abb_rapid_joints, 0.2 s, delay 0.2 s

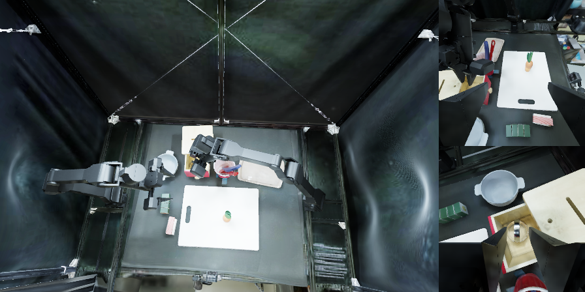R joints -19 126 115 -43 -3 4, 171 84 147, 13 56 -82, 94 -33 -8, 31. L joints 1 58 69 -51 0 0, 2 162 295, 1 -77 -64, -100 -1 0, 85. Camera -228 -34 1250, 39 1 -92, 2 -100 -1
T_ROB_R: MoveAbsJ [-18.8,126.4,115.1,-43.3,-2.8,3.5], vmax, fine, tool0;
T_ROB_R: g_MoveTo 30.6;
T_ROB_L: MoveAbsJ [0.7,58.3,69.1,-50.6,-0.2,-0.3], vmax, fine, tool0;
T_ROB_L: g_MoveTo 84.9;

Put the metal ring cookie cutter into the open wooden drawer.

T_ROB_R: MoveAbsJ [-18.5,125.8,119.8,-48.5,-2.6,3.8], vmax, fine, tool0;
T_ROB_R: g_MoveTo 33.9;
